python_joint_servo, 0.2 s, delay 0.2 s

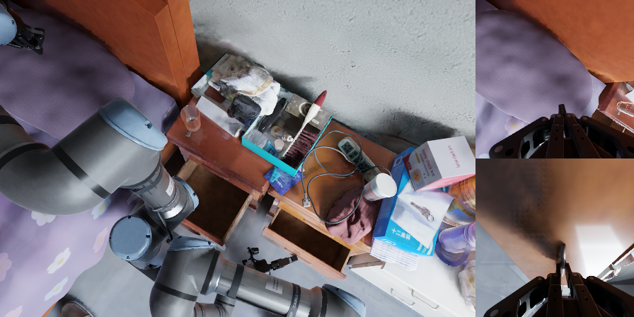R joints 14 -174 -114 -70 53 89, 264 -145 -271, 78 -63 -2, 1 -2 100, 13. L joints -10 -92 -85 -85 80 43, 272 806 362, 20 11 -97, 58 -81 3, 0. Camera 65 1 1072, 31 20 -93, 54 -84 0
right.servo_j([0.250, -3.039, -1.990, -1.224, 0.933, 1.548])
right.gripper.move(0.013)
left.servo_j([-0.173, -1.605, -1.484, -1.486, 1.396, 0.751])
left.gripper.move(0.000)

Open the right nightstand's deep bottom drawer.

right.servo_j([0.362, -3.044, -1.999, -1.214, 1.044, 1.553])
right.gripper.move(0.000)
